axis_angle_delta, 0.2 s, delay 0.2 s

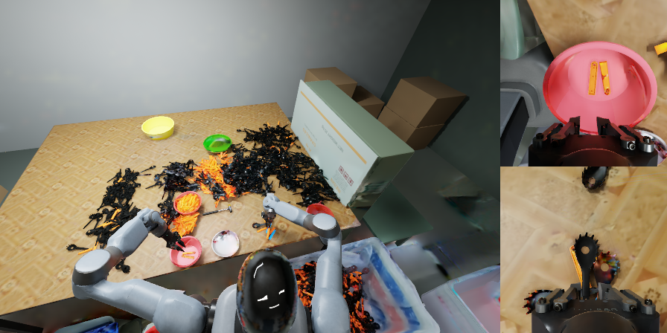R 633 -63 50, 22 0 -98, 3 -100 1, 24. L 361 412 126, -10 -47 -88, 100 -4 -9, 23. Camera -109 45 1310, 70 2 -71, 7 -100 3

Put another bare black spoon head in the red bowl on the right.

right position: 0.4 0.2 -1.5; rotation: 0.97 -0.05 0.24 0.3; gripper: 2.4
left position: 0.0 0.0 0.0; gripper: 2.4
